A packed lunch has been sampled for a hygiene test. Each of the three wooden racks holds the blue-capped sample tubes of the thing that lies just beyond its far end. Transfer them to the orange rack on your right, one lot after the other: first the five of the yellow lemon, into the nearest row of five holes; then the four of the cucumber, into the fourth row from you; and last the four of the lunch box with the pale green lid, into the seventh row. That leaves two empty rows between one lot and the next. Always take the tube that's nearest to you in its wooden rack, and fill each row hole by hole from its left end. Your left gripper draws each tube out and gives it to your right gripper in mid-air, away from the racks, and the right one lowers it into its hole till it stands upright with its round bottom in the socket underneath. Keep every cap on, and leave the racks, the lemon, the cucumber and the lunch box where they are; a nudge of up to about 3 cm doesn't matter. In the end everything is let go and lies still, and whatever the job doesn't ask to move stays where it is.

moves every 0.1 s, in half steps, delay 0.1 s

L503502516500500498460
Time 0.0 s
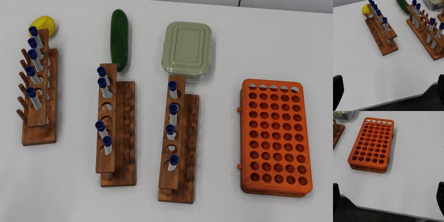C561 R571627269497558582600498505100 L423623282518557580595512471100

L507504534502502498460
L513510559502502496460
L517514579500502496464
L514512571500500496477
L515516573500498496492
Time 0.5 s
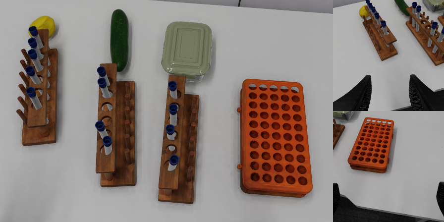C561 R571627269497558582600498505100 L425625291519558579595510469034

L515520577498498496500
L518526585498496496500
L514518567
L516518567499496494500
L518522571499496494500
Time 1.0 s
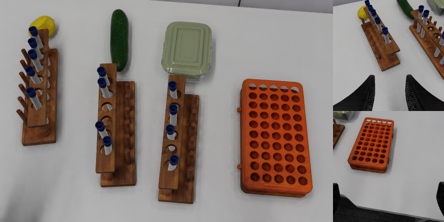C561 R571627269497558582600498505100 L427630305519560578595508471030

L519528581499494494500
L514520563500496496500
L514520565502496496500
L516526571503496494500
L520528583505496493500
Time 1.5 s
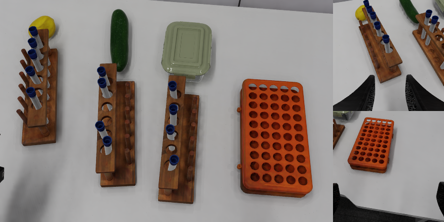C561 R571627269497558582600498505100 L430636318518561577596506473030

L514518565505496493500
L514518565507494491500
L514518567509494491500
L514516569511494489500
L514512561509494491500
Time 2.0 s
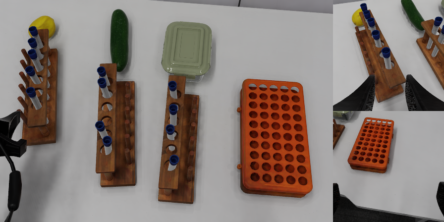C561 R571627269497558582600498505100 L433643331518560578597504475030

L510506549509496491500
L510506541508498495500
L507504535506498495500
L507504530506500497500
L507502528506500497500
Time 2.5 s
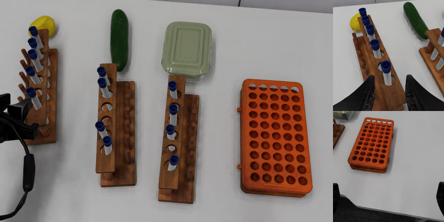C561 R571627269497558582600498505100 L435646339518557580597501477030

L506502526
L504500520
L504500518
L504500520
L504500520
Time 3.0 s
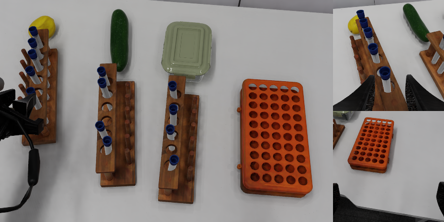C561 R571627269497558582600498505100 L436648342519557580597501477030

L503498516
L501496512
L501496508
L501496508
L501496508
L501496508
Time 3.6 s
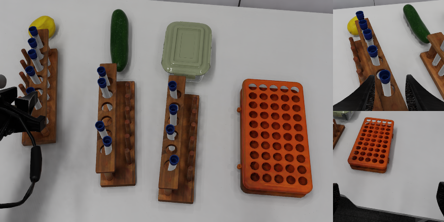C561 R571627269497558582600498505100 L436648343519556580597501477030

L501496506
L500498504
hold
hold
hold
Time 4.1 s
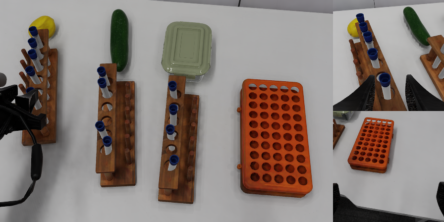C561 R571627269497558582600498505100 L436648344519555581597501477030

hold
L494512505500496496500
L489526511499494494500
L489530515499492492500
L493528515499492492500
L499522514498494496500
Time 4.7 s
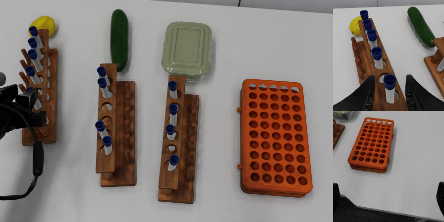C561 R571627269497558582600498505100 L435651347518555582598498480030

L501518516
L501512514
L501508512
L501504506500498500493
L500502504500500500493
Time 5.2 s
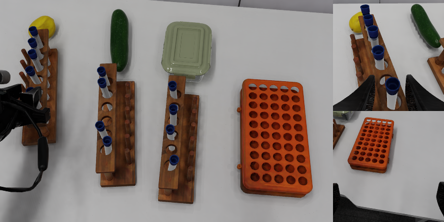C561 R571627269497558582600498505100 L435654349517555581598496482028

R500500504496500500460 L500500502500500500482
R499500506492498499460 L500500500500500500485
R497498512482498500460 L502500500500500500493
R498496518476496498460 L502500498500500500494
R494492527472492497472 L502492500500500500494
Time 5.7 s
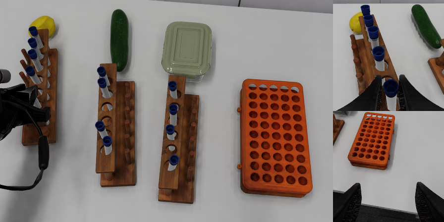C561 R571627270497563578600498506045 L435654350517555582598496483015

R493490533470488497489 L500484500
R487490539470484497500 L500458500
R486488543470480497500 L500436500
R484488542475476494500 L500420498
R480488540480474496500 L498414496
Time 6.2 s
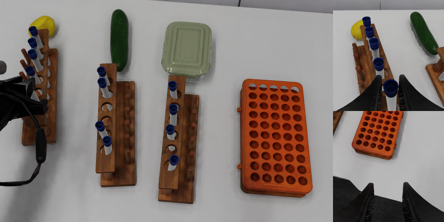C561 R569626278492579561599498516026 L435647351517555582598496482015

R481490532486478497500 L497428494
R479490532488478497500 L507430485502502500490
R475490532488474497500 L516426478506506499490
R476492528490476497500 L516434478508506499490
R476492526492476497500 L535442469504514500490
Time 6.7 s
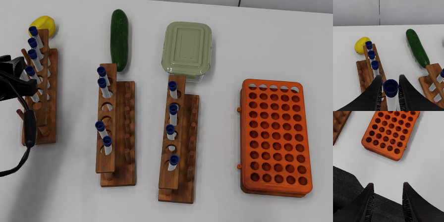C561 R565625285485585551595498531026 L436632350518552584598496481015

R474492524494476499500 L550452457498520502490
R472492525494476499500 L560454448494526503490
R478494518496482498500 L545468460496520502490
R476494518496480498500 L546474456494524503490
R470492521496476498500 L556476449492530503490
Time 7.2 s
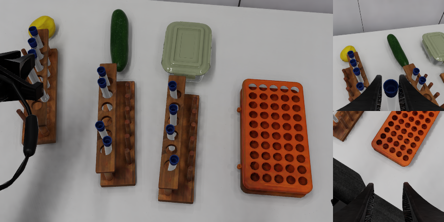C561 R560624289480587544590498544026 L445622344528552581595498469015

R470492523496474498500 L559476446492532503490
R464492521496472500500 L565478444492538503490
R458492522496468500500 L569480440492542503490
R465492517498474500500 L556484449494534503490
R459494518498472500500 L559482446494538503490
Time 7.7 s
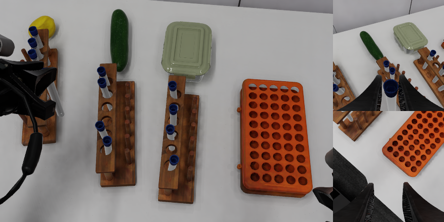C561 R554623293473589538580499559026 L457618335543556570586498449015

R453494518498468500500 L565482442494542503490
R443492519498462500500 L572480435494550505490
R439492518498460500500 L574482431496554502490
R437492516498460502500 L570484431496554502490
R437492514498460502500 L570488433496556502490
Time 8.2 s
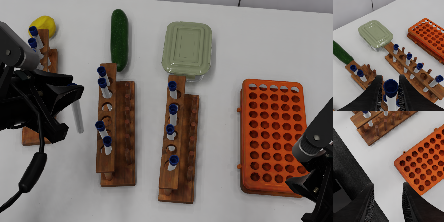C561 R544622297466589530565499576026 L469615325560559554568500426015

R433494510500460502500 L570492435498556500490
R430494508500460502500 L568494436498556498490
R428494506500460504500 L566492436500556496490
R426494507501460506500 L566490436499556494490
R424494505499460506500 L566490436499556492490
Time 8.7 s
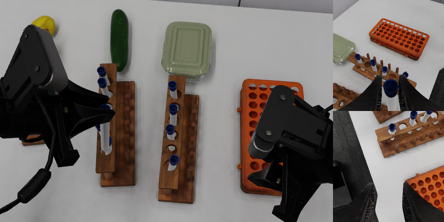C561 R530622300458589518542501591026 L482613315575559531538501408015

R422494501499462506500 L562490436499554490490
R446496499499472506500 L544490450497540490490
R452498498499476506500 L538490454497534490490
R454498498498478504500 L536490457497532490490
R454498498500478504500 L536490459497532490490
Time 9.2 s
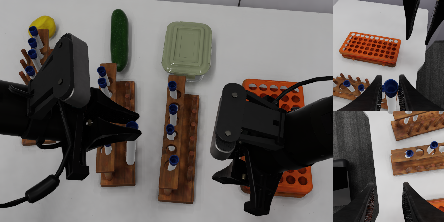C561 R517621300452587508522503598026 L492612308583555511513501401015

R458496498500482504500 L530492459497530490490
R472498499498488504500 L521492468497522492490
R476498500498492502500 L517492470497518492490
R478498500498494502500 L516490472495516492490
R476498500500494502500 L517490470495516492490
